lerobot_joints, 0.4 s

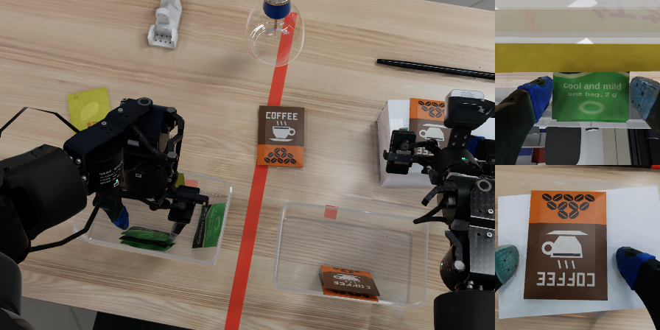R joints 20 27 -16 60 30 5 -32, 403 -241 87, 67 6 -74, 8 -100 0, 84. L joints -44 -23 71 54 -70 28 86, 207 139 46, -46 0 -89, 0 -100 0, 64. Camera 53 -32 911, 30 6 -95, 18 -98 0
{"right_j1.pos": 19.5, "right_j2.pos": 27.2, "right_j3.pos": -15.8, "right_j4.pos": 60.4, "right_j5.pos": 29.5, "right_j6.pos": 4.7, "right_j7.pos": -32.1, "right_grip.pos": 90, "left_j1.pos": -43.5, "left_j2.pos": -23.1, "left_j3.pos": 71.5, "left_j4.pos": 54.3, "left_j5.pos": -70.2, "left_j6.pos": 28.0, "left_j7.pos": 86.0, "left_grip.pos": 68}

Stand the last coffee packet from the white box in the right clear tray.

{"right_j1.pos": 19.2, "right_j2.pos": 27.0, "right_j3.pos": -15.9, "right_j4.pos": 60.9, "right_j5.pos": 29.1, "right_j6.pos": 3.6, "right_j7.pos": -32.0, "right_grip.pos": 70, "left_j1.pos": -43.5, "left_j2.pos": -22.7, "left_j3.pos": 71.6, "left_j4.pos": 54.0, "left_j5.pos": -70.1, "left_j6.pos": 27.6, "left_j7.pos": 85.9, "left_grip.pos": 83}
